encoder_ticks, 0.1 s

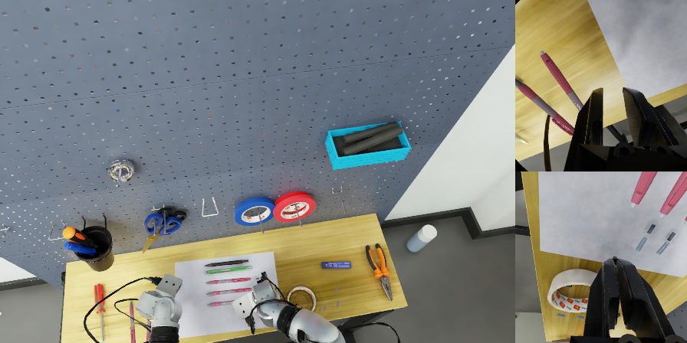R joints -58 -21 74 26 -28 36 56, 281 -86 41, 14 -10 -98, 92 38 9, 3. L joints -35 9 5 25 71 68 -77, 247 191 47, 2 -2 -100, -38 -93 1, 19. Camera 73 -33 1132, 49 -3 -87, -5 -100 1
1388,1814,2892,2343,1732,2461,2689,3,1644,2155,2103,2336,2858,2818,1169,19

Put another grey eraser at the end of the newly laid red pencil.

1393,1883,2858,2398,1742,2538,2667,0,1632,2181,2178,2379,2832,2845,1207,20
